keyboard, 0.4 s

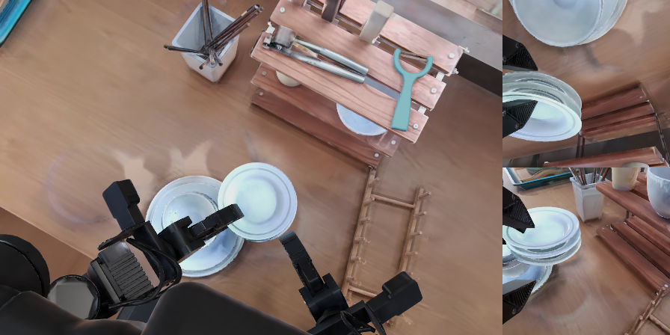R 70 1055 29, -32 71 63, 36 70 -62, 63. L -38 1102 87, 60 71 37, 60 -71 37, 35. Camera 1275, 0 99 16, 100 0 0

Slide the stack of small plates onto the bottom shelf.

R> a2 f5 s3 j1 L> d8 f2 s3 x35
